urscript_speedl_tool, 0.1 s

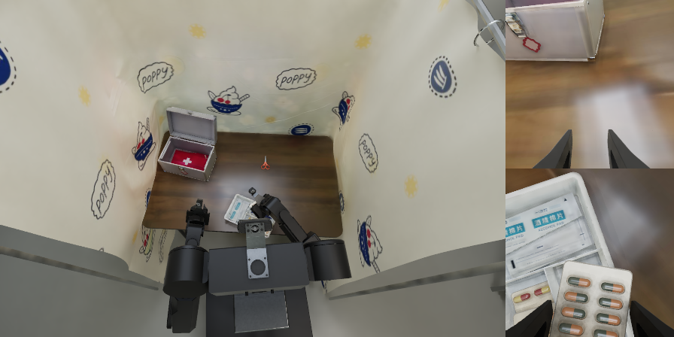R 24 1220 453, -32 89 31, 70 0 72, 61. L -253 1200 448, -4 53 85, 98 18 -7, 29. Camera 1296, 0 88 48, 100 0 0

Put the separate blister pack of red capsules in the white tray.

speedl(in_tool([0.087, -0.079, 0.051, 0.43, -0.08, -0.59]), a=5) # right
rq_move(108) # right
speedl(in_tool([0.000, 0.000, 0.000, 0.00, 0.00, 0.00]), a=5) # left
rq_move(179) # left
